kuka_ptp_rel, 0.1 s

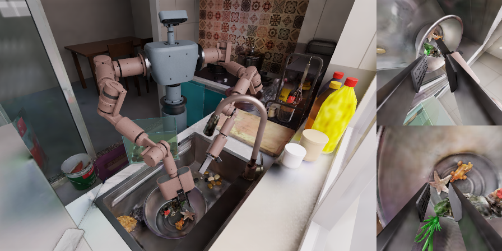R joints -11 84 -25 -39 101 46 42, 622 -230 -113, 29 15 -94, -10 -98 -18, 30. L joints 0 96 33 -61 -133 14 -90, 561 -105 3, 26 -72 -65, 66 -36 66, 30. Camera 1101 -463 706, -73 38 -56, 46 89 0

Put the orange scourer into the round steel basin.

R: PTP_REL {A1 0.42, A2 -0.19, A3 0.98, A4 0.24, A5 -0.96, A6 1.90, A7 2.72}
R: GRIP(31.1)
L: GRIP(29.2)
